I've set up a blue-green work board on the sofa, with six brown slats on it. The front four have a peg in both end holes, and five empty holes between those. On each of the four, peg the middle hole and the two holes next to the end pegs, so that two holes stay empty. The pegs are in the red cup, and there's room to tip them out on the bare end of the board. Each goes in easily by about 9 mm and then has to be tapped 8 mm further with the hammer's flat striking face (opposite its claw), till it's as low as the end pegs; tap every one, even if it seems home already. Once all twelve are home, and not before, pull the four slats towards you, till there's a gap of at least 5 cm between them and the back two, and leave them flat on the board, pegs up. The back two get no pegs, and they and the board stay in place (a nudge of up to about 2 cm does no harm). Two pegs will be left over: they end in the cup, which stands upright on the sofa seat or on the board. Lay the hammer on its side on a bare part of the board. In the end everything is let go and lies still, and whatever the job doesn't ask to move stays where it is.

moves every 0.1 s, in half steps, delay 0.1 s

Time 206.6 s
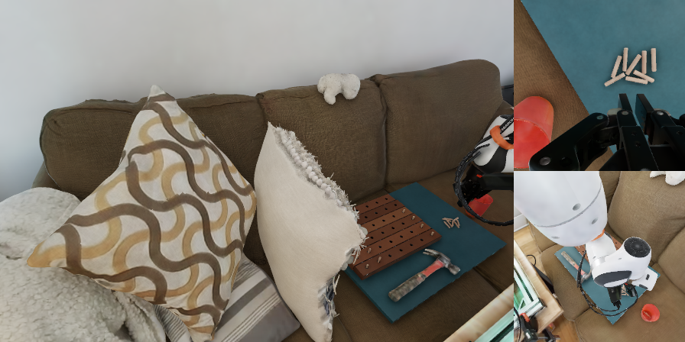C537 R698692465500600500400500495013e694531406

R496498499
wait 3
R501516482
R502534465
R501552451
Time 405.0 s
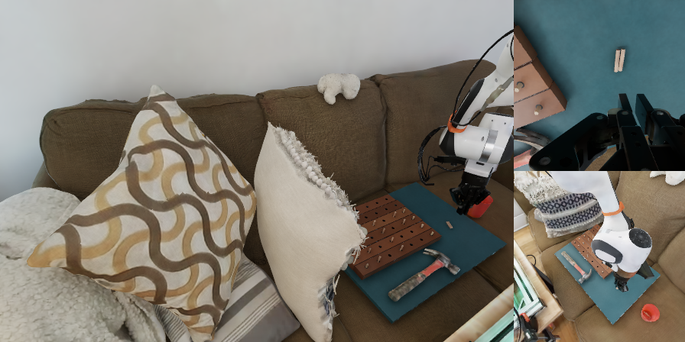C537 R692691454501598482600500506013e655532409

hold
R501510514506502501500
R499524527511504502500
R499538541516504501500
R499550551518506501500
R502560557520506500500
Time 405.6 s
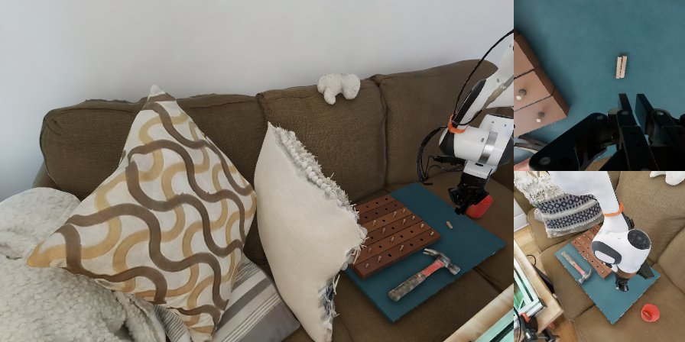C537 R691693458500599488600501503013e658534410

R505568558520504500500
R506560544514502499500
R508558541514502497500
R507554539514502497500
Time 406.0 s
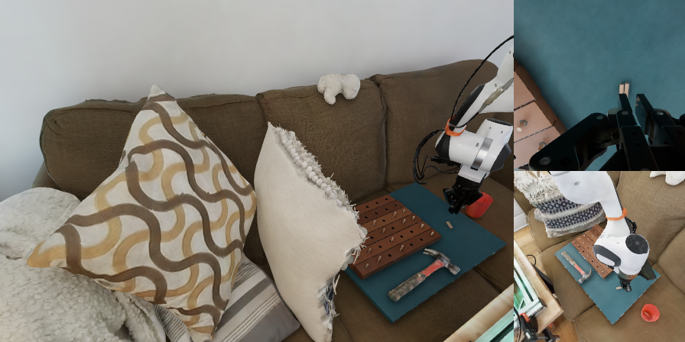C537 R691699463499600495600501501013e660539412

R505552540514502497500
R506546531510500498500
R506544523508500499500
R507542517506498499500
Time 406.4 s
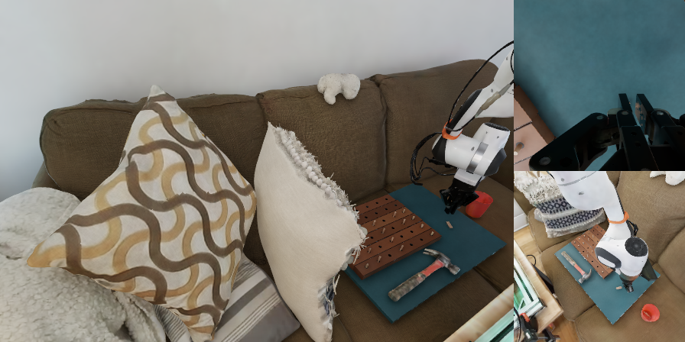C537 R690702466499600498600501500013e662542413

R506542513
R506540509
R506538509
R506536509
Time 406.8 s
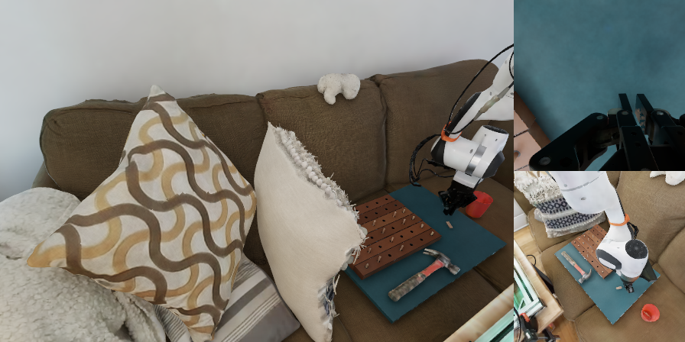C537 R691704466499600498600501501013e662544413

R506534509
R506534509
R507532507
R507532507
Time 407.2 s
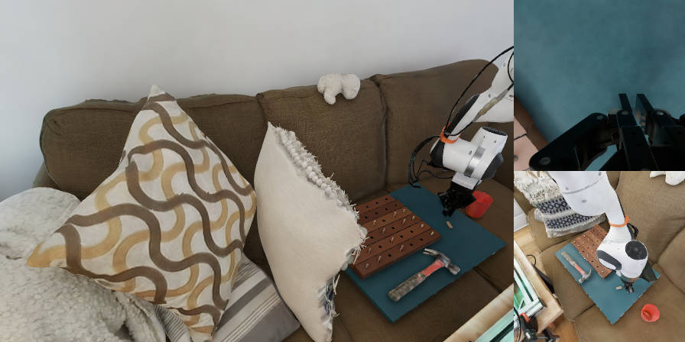C537 R690705466499600498600501501013e663545413

R507530507
R505530507
R505528507
R505528507
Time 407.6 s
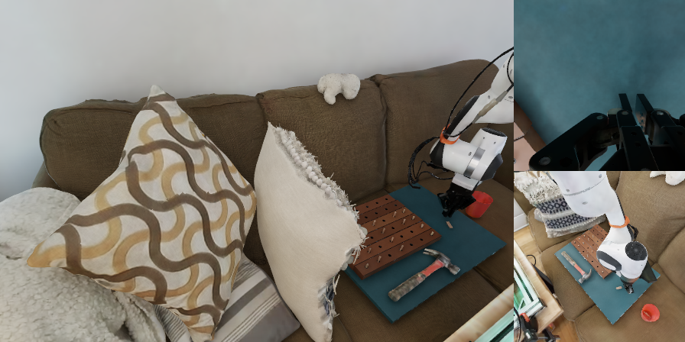C537 R691706466499600498600501501013e663546414

R505526507
R505526507
R505522505
R505516503
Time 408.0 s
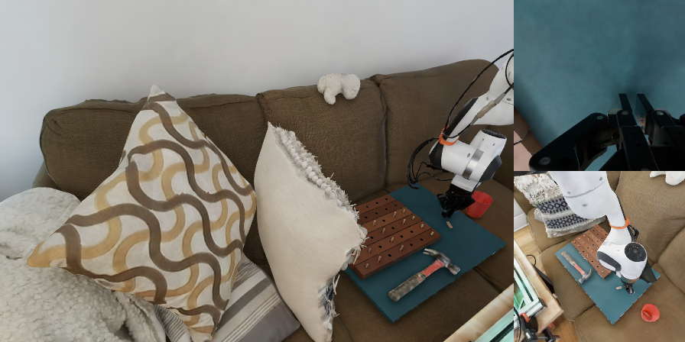C537 R691709467499600500600501501013e663548414

R503508504
hold
R498496502
R498496502
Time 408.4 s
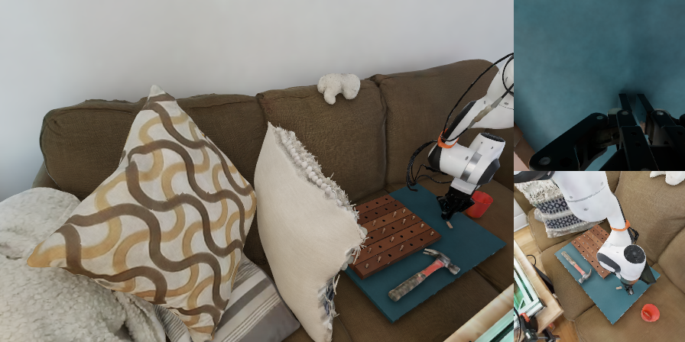C537 R692710467500600500600500501013e663550414

R498496502
R498496502
R498496502
R498496502
R498496502
R498496502
R498496502
R498496500
R497496496
R499496492
R498496488
R497496484
R498496480
R497496474
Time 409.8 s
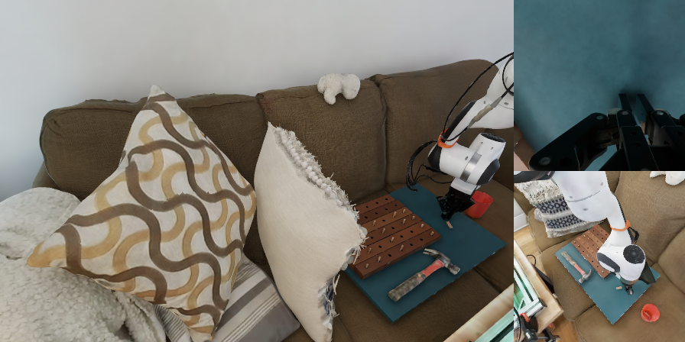C537 R692710467500600501600500501013e663550414

R498496468
R497496462
R498496458
R497496452
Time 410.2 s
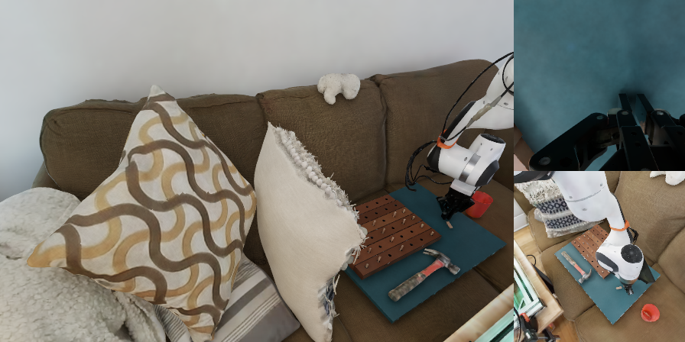C537 R692710467501600503600499502013e663550414

R498496445494502503500
R498496443493502503500
R499496439493500503500
R497496442484500503500
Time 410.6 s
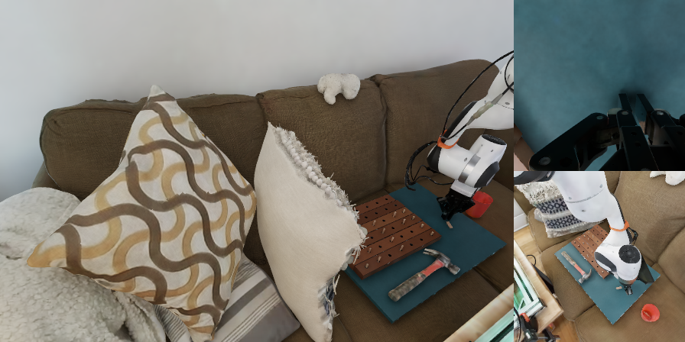C537 R692710466501600504600499501013e663549414

R498496443478500502500
R498494445462500501500
R499494449449500499500
R500492457442502496500
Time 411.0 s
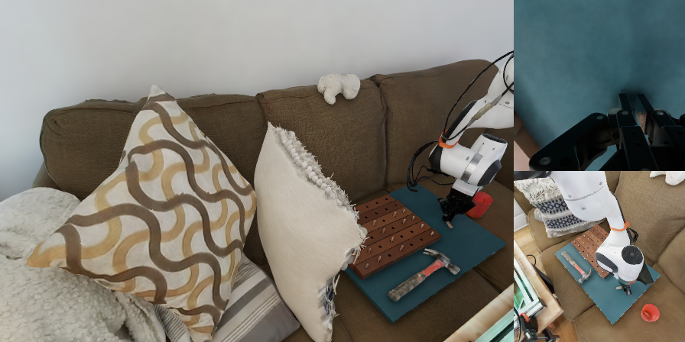C537 R691709462497600492600503502013e661550414

R505494475442502493500
R512494486441502491500
R519494490441502491500
R523496492441500489500e508612501
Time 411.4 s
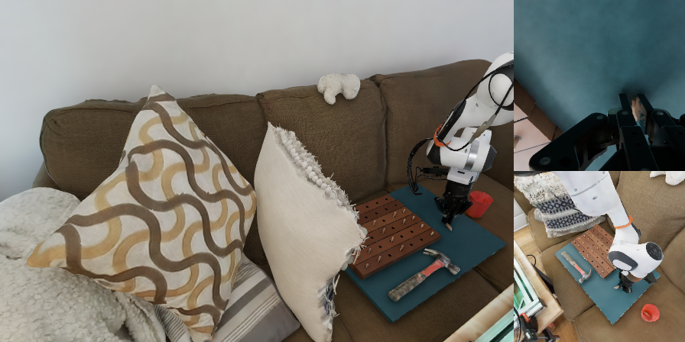C537 R688708459495592462600506501013e657558414

R525496493441500489500e528632497
R528500497457500486500
R526504499473498485500
R526504495483500487500
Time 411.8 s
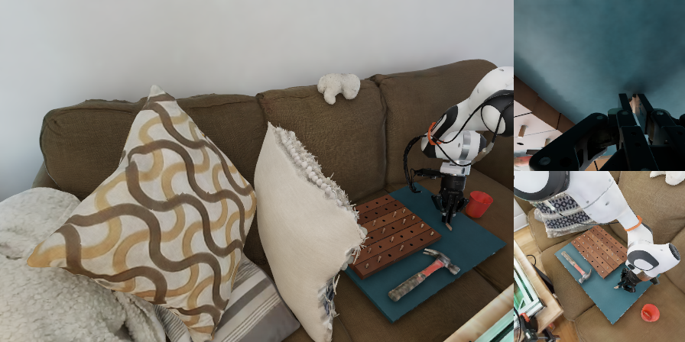C537 R688709459496584446600506501013e659569414

R525496493490500488500
R525498493492502487500e499524496
R525498493494502489500e495522497
R525500493494502489500
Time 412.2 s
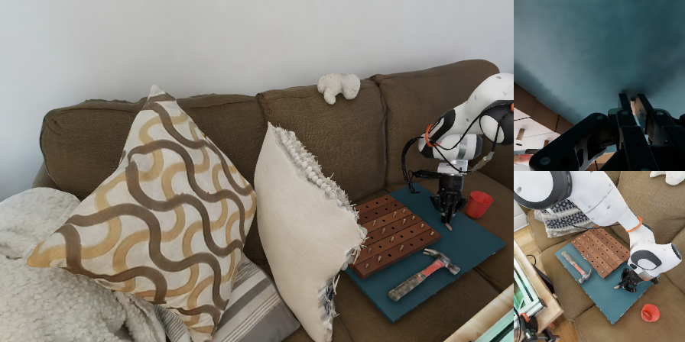C537 R689709459497583444600504502013e660572413

R521500492496502491500
R519500492496502491500
R519500492496502491500
R519500492496502491500
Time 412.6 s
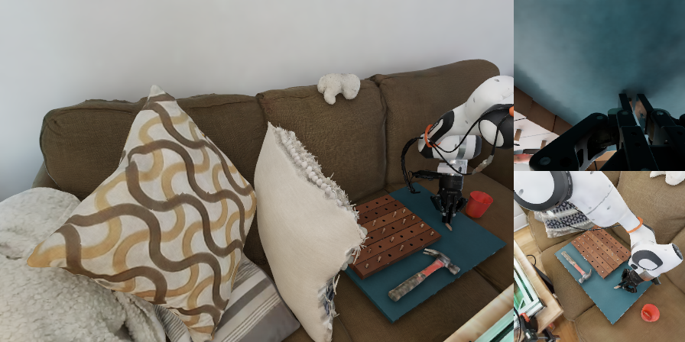C537 R690709459498583444600503502013e659574413

R515500491497502493500
R507500493
R503500493
R499500494
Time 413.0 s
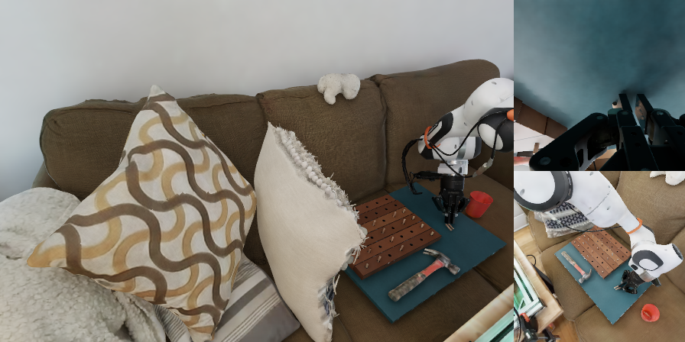C537 R691709459501582443600500501013e659575413

R499500494
R499500494
R499500494
R499500496
R497500496
R497500496
R497500496
R497500496
R497500496
R497496496
R497492496
R497492496500494502500
R499490494500488502500
R499490494500482502500
R499490494500478502500
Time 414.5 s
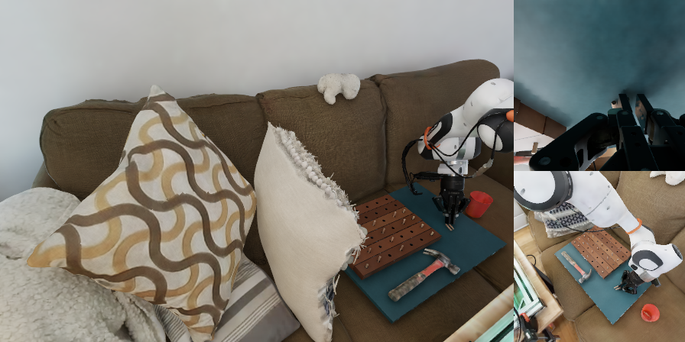C537 R691709458501582442600500503013e658575413

R499490496502474500500
R502490498502472500500
R502490498502472500500
R502490498502472502500
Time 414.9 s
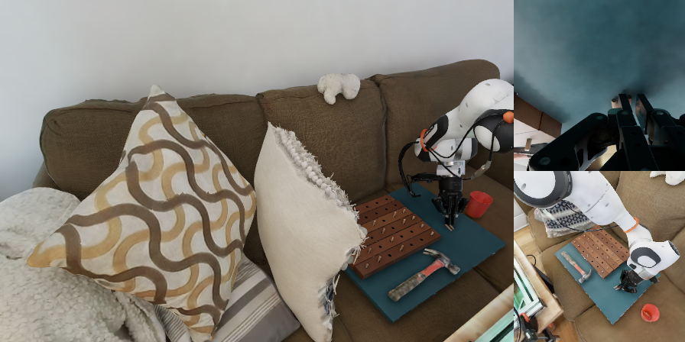C537 R691709458508581442599500514013e655575412

R502490498502478502500
R502490498502484502500
R501492496502490502500
R501492496503492504500
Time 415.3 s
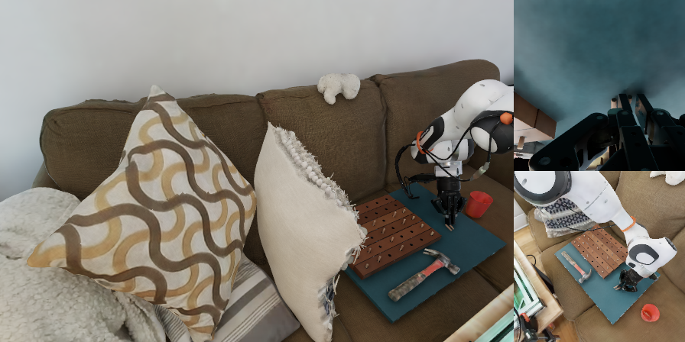C537 R691709458511581443598499518013e653575412

R501492496503492504500
R501494496503494504500
R501494496503494504500
R501494496503494504500
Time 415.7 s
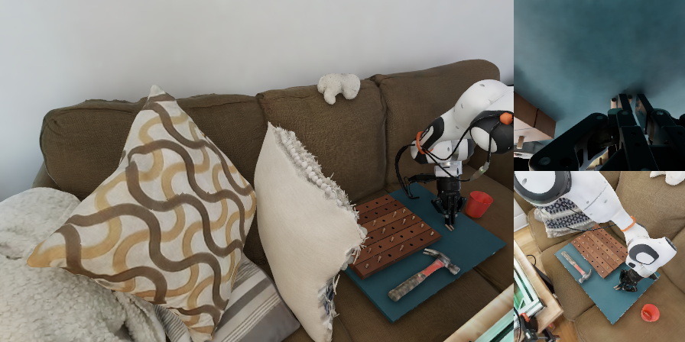C537 R691709458512581443598500519013e653574412

R501496496503494504500
R501496496
R501498496
R501498496
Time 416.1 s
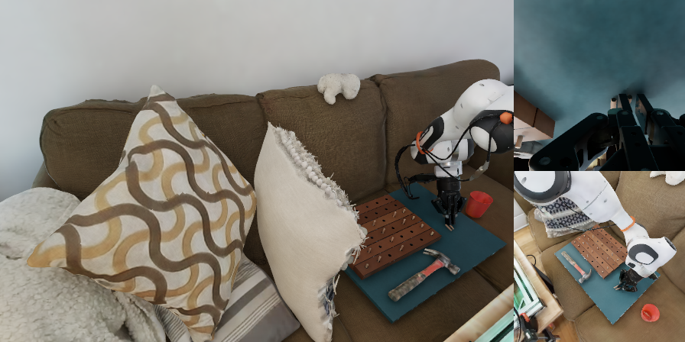C537 R691709458512582443598500520013e653574412

hold
R501500496
hold
hold
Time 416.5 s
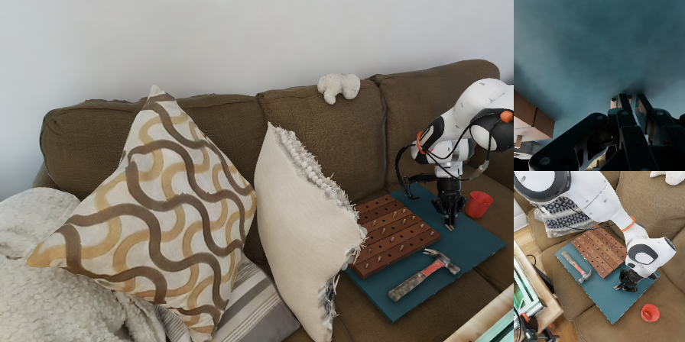C537 R691709458512582444598500520013e653574412

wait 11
R500498500500498500487
R500498502500498500487
R498498502500498502490
R496498503
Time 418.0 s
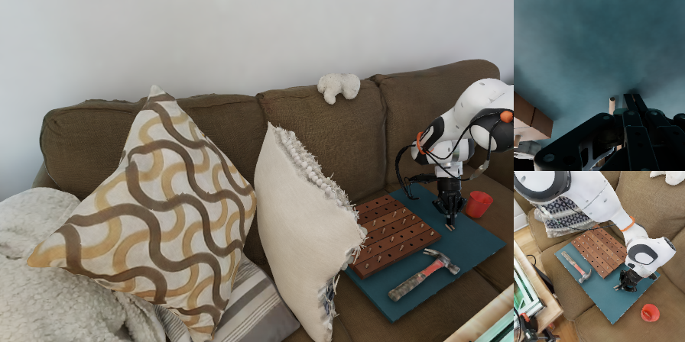C537 R692709457512582443598500521004e653574412

R496498503
R496498503
R496498503
R496498503
R496498503
R496498503
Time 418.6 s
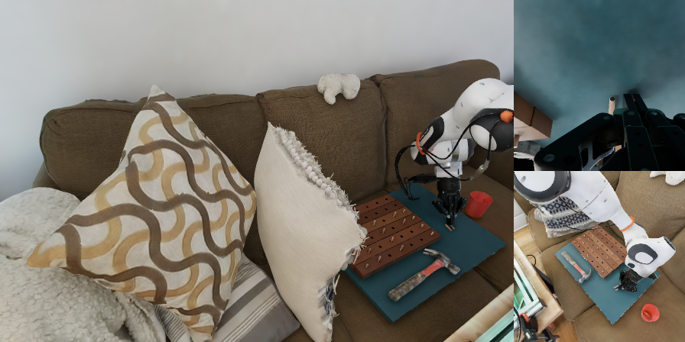C537 R692709458513581443598500522004e653573412

R496498503
R496498503
R496498503
R496498503
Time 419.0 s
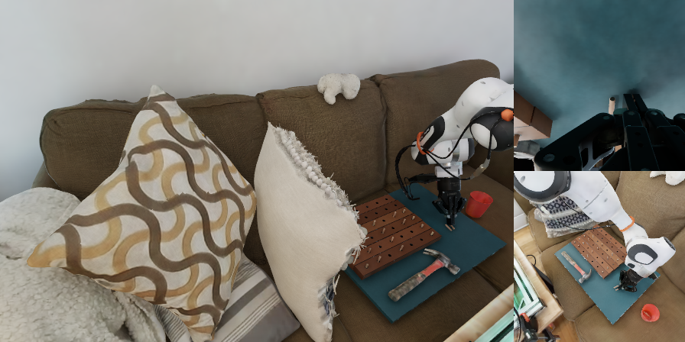C537 R692709458512582444598500522004e653573412

R496498503
R496498503
R496498503
R496476503
R494454503502498502496
R489442498506490511496
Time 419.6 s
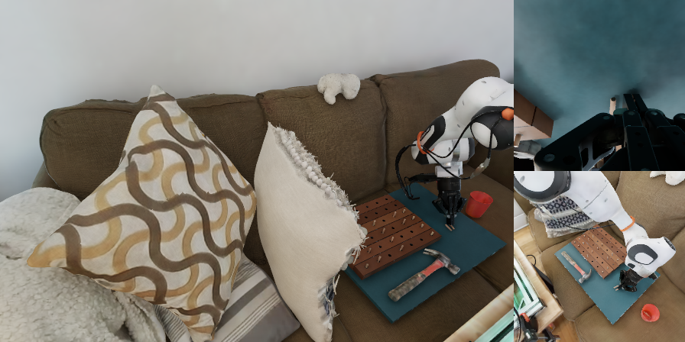C537 R691707458511583445597502523004e652569412

R482434493510482519496
R475434484513476528496
R467436478514472532496
R464438472515472536496
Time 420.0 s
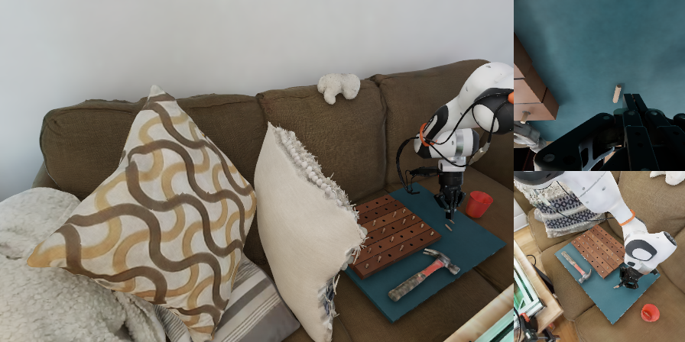C537 R688702459508587451593511535004e650560412

R464438470517472537496
R466438472517472537496
R469438473518472539496
R469440475518472539496
